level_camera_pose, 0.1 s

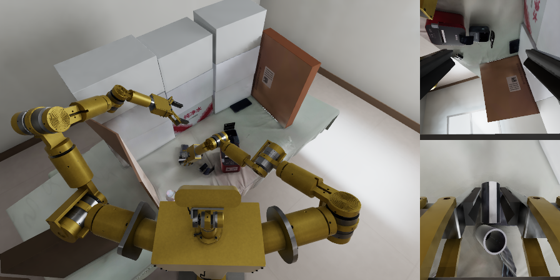R -193 1210 674, -50 84 22, -11 -32 94, 27. L -141 873 758, 57 75 34, -33 -17 93, 90. Camera 1255, -1 83 56, 100 1 0
R452803419450584522489468594027 L465718440557575534467483593090

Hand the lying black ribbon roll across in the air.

R451799419450584522489468594020 L465718440557575534467484593091
